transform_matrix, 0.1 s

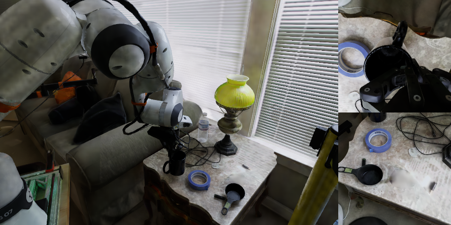R 551 231 115, -1 1 -100, -50 87 2, 7. Camera 241 -444 717, 36 82 -45, 91 -41 0
matrix: -0.869 -0.495 -0.008 0.551 -0.495 0.869 0.014 0.231 0.000 0.016 -1.000 0.115; gripper: 0.007

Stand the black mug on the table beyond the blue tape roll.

matrix: -0.864 -0.503 0.003 0.543 -0.503 0.864 0.001 0.230 -0.003 -0.001 -1.000 0.121; gripper: 0.000
